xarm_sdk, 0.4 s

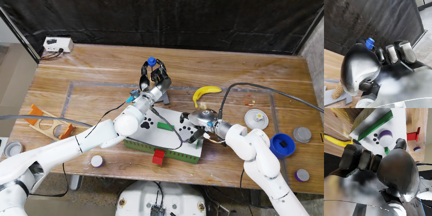R 453 -87 183, -8 33 -94, -97 -25 0, 71, tips -36 -121 242, -34 -206 243, -7 -144 142, 13 -146 137, 32 -150 128. L 691 62 298, 92 29 27, 30 -95 -1, 29, tips -33 150 231, -35 190 233, -12 153 144, 5 159 133, 24 162 123. Camera 111 -8 1038, 46 2 -89, 5 -100 0
right.set_servo_cartesian([453.0, -87.3, 183.2, -179.7, 19.6, -75.4])
right.set_gripper_position(637)
right.move_thumb(-36.1, -121.2, 241.6)
right.move_index(-33.9, -205.5, 242.5)
right.move_middle(-7.5, -144.2, 142.1)
right.move_ring(12.7, -145.8, 137.2)
right.move_little(32.1, -149.6, 127.9)
left.set_servo_cartesian([691.4, 61.7, 297.5, -2.5, -74.1, -159.8])
left.set_gripper_position(263)
left.move_thumb(-32.8, 149.7, 231.4)
left.move_index(-34.9, 190.5, 233.3)
left.move_middle(-12.3, 152.7, 144.3)
left.move_ring(5.3, 158.6, 133.1)
left.move_little(24.0, 162.3, 122.8)

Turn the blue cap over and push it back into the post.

right.set_servo_cartesian([452.9, -87.2, 183.2, -179.8, 19.5, -75.3])
right.set_gripper_position(662)
right.move_index(-33.8, -205.3, 242.5)
left.set_servo_cartesian([689.2, 59.8, 287.5, -3.2, -73.5, -159.6])
left.set_gripper_position(0)
